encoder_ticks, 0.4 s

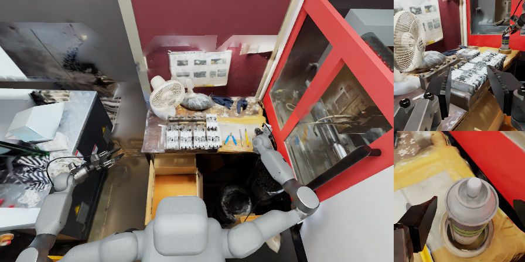R joints 26 24 -64 83 118 -19 51, 688 -530 141, 66 -39 -64, -50 -87 1, 79. L joints -53 12 93 -95 -83 -7 60, 458 353 282, 60 -80 -7, -80 -60 0, 37. Camera -83 -27 1283, 56 -3 -83, -2 -100 3
2342,2321,1321,2996,3394,1832,2624,79,1442,2185,3103,971,1107,1963,2727,37

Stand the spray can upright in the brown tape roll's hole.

2396,2175,1342,3214,3389,1720,2574,94,1442,2185,3103,971,1107,1963,2727,38
